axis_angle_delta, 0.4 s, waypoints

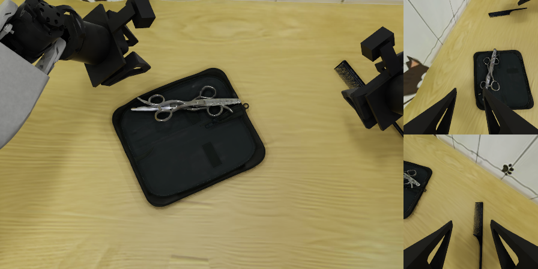R 583 -230 87, 54 39 -75, 63 -77 5, 70. L 602 132 124, 24 -56 -79, -92 -40 0, 48. Camera 161 18 1003, 33 1 -94, 3 -100 0

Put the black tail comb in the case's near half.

right position: -0.7 -2.8 -0.4; rotation: 0.47 0.77 -0.42 3.6; gripper: 7.1
left position: 0.0 0.0 0.0; rotation: 0.26 0.05 -0.96 0.1; gripper: 5.0
